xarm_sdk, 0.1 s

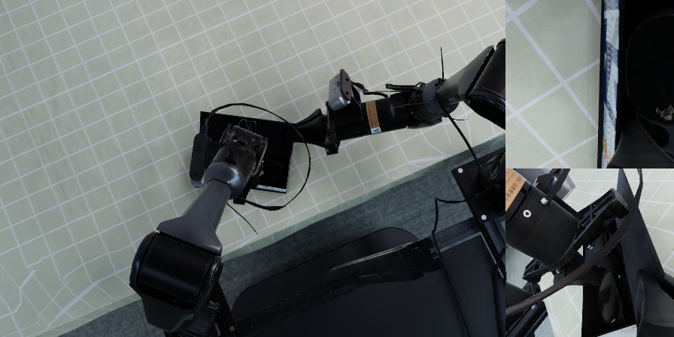R 211 15 69, 25 92 -30, 63 -39 -68, 2. L 197 112 18, 5 -4 -100, 86 -51 6, 27. Camera -15 187 1172, 17 -7 -98, -40 -92 0
right.set_servo_cartesian([210.6, 15.0, 69.4, -113.6, -42.5, 1.1])
right.set_gripper_position(14)
left.set_servo_cartesian([196.7, 111.8, 17.8, 176.3, 0.3, 58.9])
left.set_gripper_position(234)

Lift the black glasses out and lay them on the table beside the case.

right.set_gripper_position(0)
left.set_servo_cartesian([200.1, 110.3, 28.1, 175.3, 0.4, 59.2])
left.set_gripper_position(190)
